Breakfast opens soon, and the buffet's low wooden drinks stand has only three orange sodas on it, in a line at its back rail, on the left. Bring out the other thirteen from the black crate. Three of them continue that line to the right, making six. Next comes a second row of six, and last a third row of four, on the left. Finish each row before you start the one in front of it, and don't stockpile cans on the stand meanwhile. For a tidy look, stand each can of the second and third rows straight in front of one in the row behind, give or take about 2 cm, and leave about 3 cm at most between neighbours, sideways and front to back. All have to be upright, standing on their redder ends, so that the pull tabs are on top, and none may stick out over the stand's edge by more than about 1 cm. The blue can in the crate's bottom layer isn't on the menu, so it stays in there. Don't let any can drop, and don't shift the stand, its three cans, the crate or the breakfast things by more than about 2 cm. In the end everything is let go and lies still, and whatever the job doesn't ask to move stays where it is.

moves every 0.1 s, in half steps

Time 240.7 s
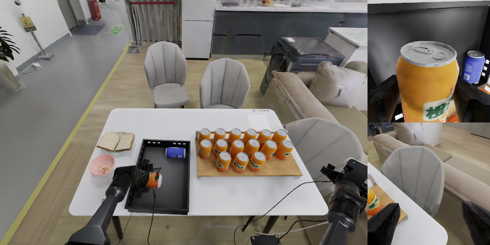C545 R658652333567544560569496427083 L462688343518590540514457589066

L535414570554518506490
L536410568556520506490
L537404567558520507490
L538398565559520508490
L541394562561520507490
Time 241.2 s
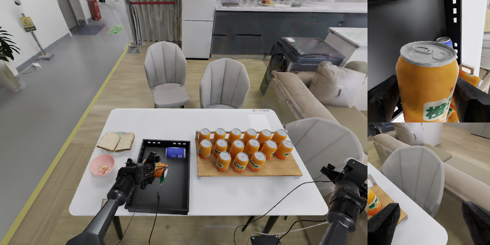C545 R658652333567544560569496427083 L469677352523577560527436572066

L542390560562520508490
L546386558565522507490
L548384555565522507490
L550384554565524510490
L555386550565522510490
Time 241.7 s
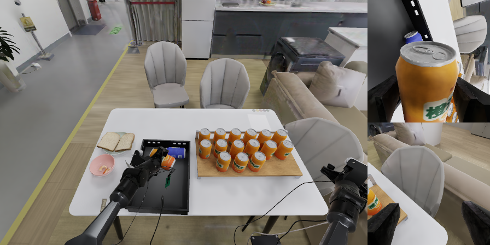C545 R658652333567544560569496427083 L478667358530560574542422547066

L559390548567522511490
L560398547566524513490
L560404544565524517490
L561406539564524519490
L561406535562524518490
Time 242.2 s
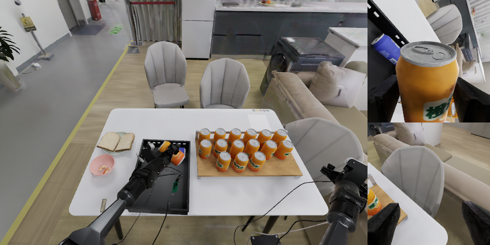C545 R658652333567544560569496427083 L489661363537545581558420518066

L564404532564524519490
L566400529567524519490
L568398527569524518490
L566398526569522518490
L566404526567522519490
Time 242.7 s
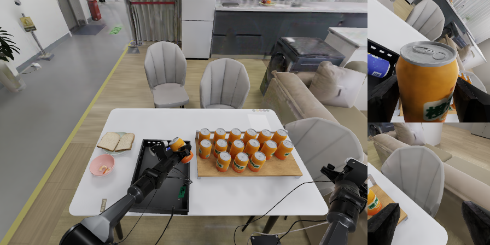C545 R658652333567544560569496427083 L500660366545534582573432488066

L567410524565520520490
L568420523564520519490
L571426522562522521490
L571436522561520519490
L574442519560522521490
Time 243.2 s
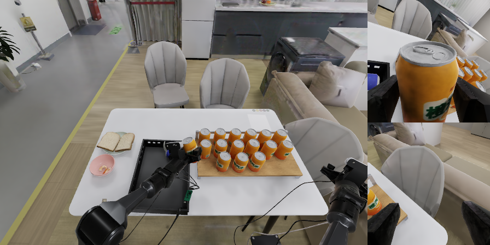C545 R658652333567544560569496427083 L512665370551531580582455465066

L572448518560522521490
L571452517558520517490
L569454515556520513490
L566456516554520512490
L560458514551518506490
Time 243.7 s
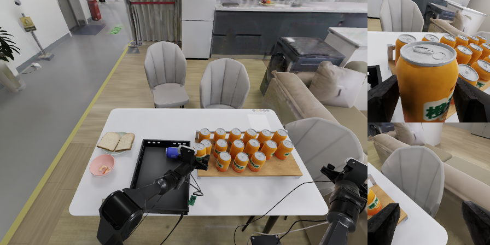C545 R658652333567544560569496427083 L523679372555533577583480448066

L559458513550516504490
L554460512547516498490
L551460512545514494490
L546458513543512490490
L541450512541510486490
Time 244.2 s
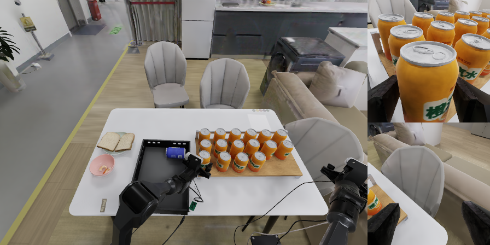C545 R658652333567544560569496427083 L528696373557535574580494441066

L537434511539508482490
L533424510539508479490
L528434506532508482490
L525440504528506484490
L523446503525506484490
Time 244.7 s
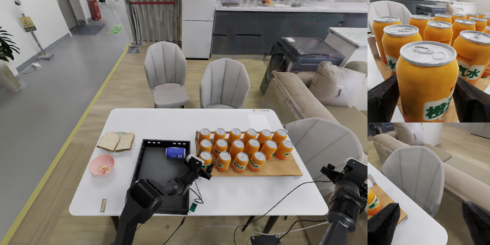C545 R658652333567544560569496427083 L530697374559527576579497439066

L522448502523506487490
L520452500521506489490
L520458500519506489490
L518464499519506489490
L518468499516506489490
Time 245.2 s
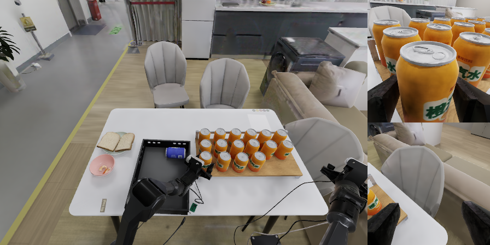C545 R658652333567544560569496427083 L531697375560523577579498439066

L518468496515506491490
L518466496513506493490
L516466495513506493490
L516466495512506494490
L516466495512506494490
L516468495512506494490
L515468497511504493490
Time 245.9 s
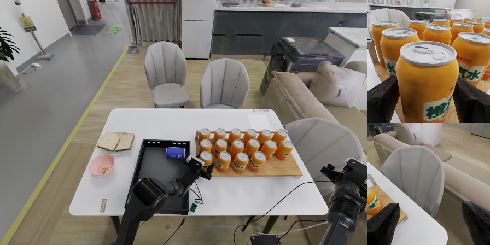C545 R658652333567544560569496427083 L531697375561521577579499438066

L512470497511504493490
L512472497508504493490
L510472497508502493490
L507474501506500495490
L502476504505500494490
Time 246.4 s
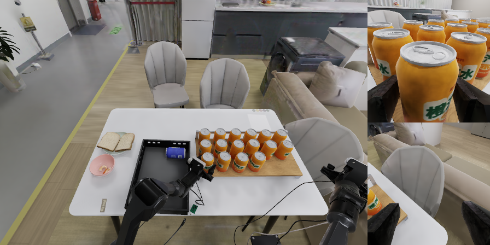C545 R658652333567544560569496427083 L533697374563520575577500436066

L497476508505498494490
L495478509504498495490
L495480509505498496490
L497480508505498496490
L496482505
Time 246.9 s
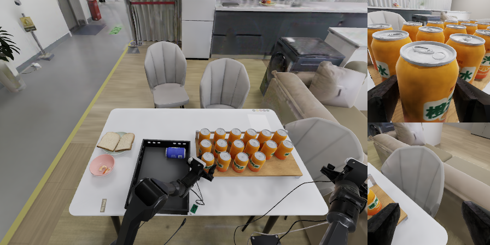C545 R658652333567544560569496427083 L534696374563519575577499436066

L496486505
L498490503
L498496503
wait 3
L500510503
L499520504
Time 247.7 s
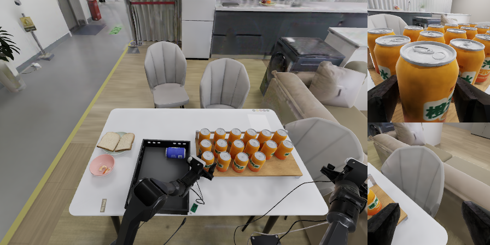C545 R658652333567544560569496427083 L533694374563517576577499436066

L499524504
L500530503
L500526500497500500519
L501518498499500502519
L501512498499500502515
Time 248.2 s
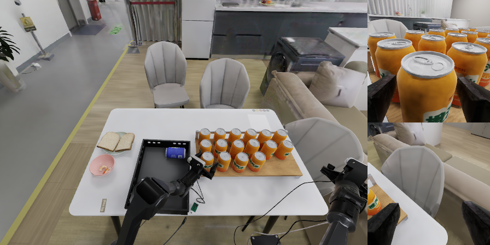C545 R658652333567544560569496427083 L534693376563511577577499436082

L498530496492500507500
L496546492488500509500
L496548492487500510500
L496546492487500510500
L481532475488500509500
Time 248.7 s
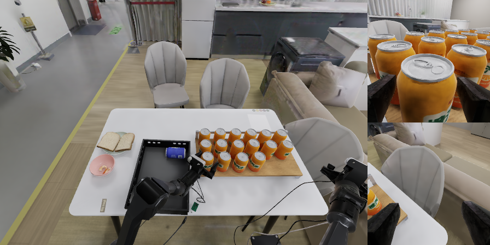C545 R658652333567544560569496427083 L534694375563513576577499436083

L468510460491500508500
L460484451494500505500
L458462447
L459454448
L461454449498500503500
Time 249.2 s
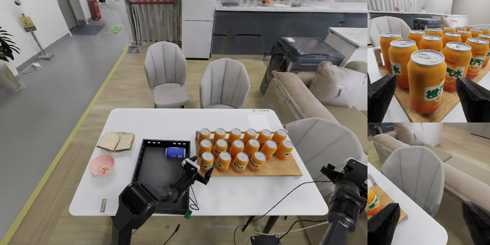C545 R658652333567544560569496427083 L525688366563517576577499436083

L467450457495502504500
L471448462494502505500
L476448466494500505500
L476452469495500504500
L480462474
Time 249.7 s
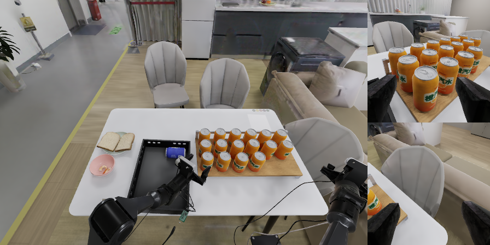C545 R658652333567544560569496427083 L520673358563517576577499436083

L483470479496500502500
L491492488
L496508495
L498520499
L500522500
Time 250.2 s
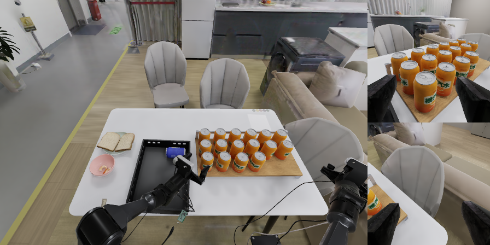C545 R658652333567544560569496427083 L518668356563517576577499436083

L502522501
L502520501
L502518501
L502518501
L502514501
L500508500
hold
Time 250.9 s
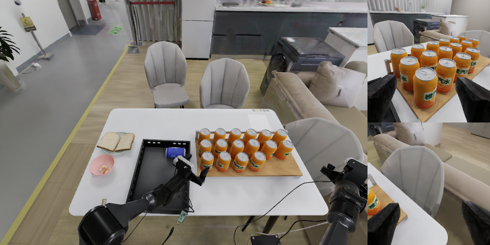C545 R658652333567544560569496427083 L518671356563519575577499436083

hold
hold
hold
hold
hold
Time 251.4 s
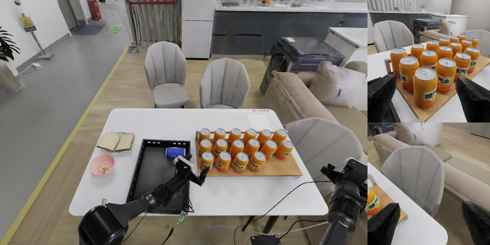C545 R658652333567544560569496427083 L518671356563519575577499436083

hold
hold
hold
hold
hold
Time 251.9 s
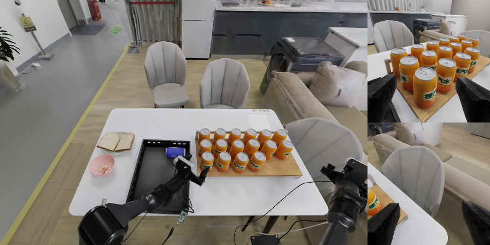C545 R658652333567544560569496427083 L518671356563519575577499436083

hold
hold
hold
hold
hold
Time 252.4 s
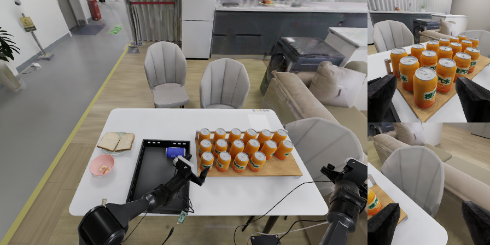C545 R658652333567544560569496427083 L518671356563519575577499436083

done
